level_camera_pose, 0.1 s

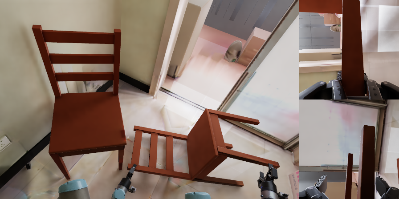R 868 959 412, 41 16 90, -2 99 -17, 87. L 105 1363 525, 41 10 91, -8 99 -8, 37. Camera 1447, 12 74 67, 99 -16 0
R717740353541516590498599483087 L526841381541510591492599492037

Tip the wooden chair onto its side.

R717740353541516590498599483088 L527838382541512591495599489000
